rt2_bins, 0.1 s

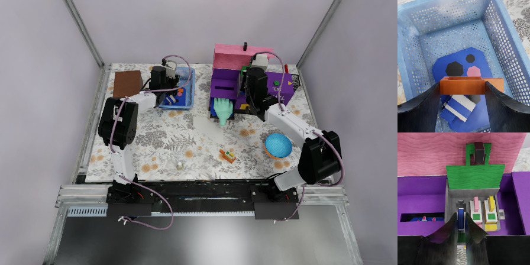R 439 -194 245, 96 -11 -27, -11 -99 0, 7. L 520 149 102, 83 -29 -48, -33 -94 0, 55. Camera -193 41 940, 47 -2 -88, -1 -100 2

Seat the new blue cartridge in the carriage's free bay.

0 128 129 128 128 128 129 255 128 128 129 128 128 128 219
